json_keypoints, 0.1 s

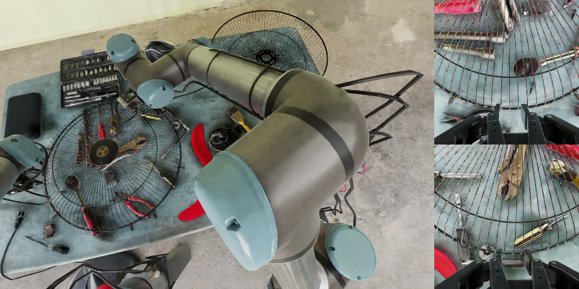R 578 128 76, 0 0 -100, 85 52 0, 39. L 431 569 76, 0 0 -100, -100 -9 0, 37. Camera 148 4 757, 33 -8 -94, -25 -97 0
{"right": {"points": [578.5, 128.3, 196.0, 552.9, 112.3, 76.2, 603.4, 143.3, 75.9]}, "left": {"points": [430.7, 569.0, 196.1, 403.0, 566.6, 75.9, 459.5, 571.7, 76.2]}}

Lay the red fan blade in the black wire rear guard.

{"right": {"points": [577.8, 127.8, 198.6, 548.3, 109.8, 78.7, 606.2, 145.4, 78.4]}, "left": {"points": [431.5, 569.0, 198.4, 399.1, 566.1, 78.3, 464.9, 572.0, 78.6]}}
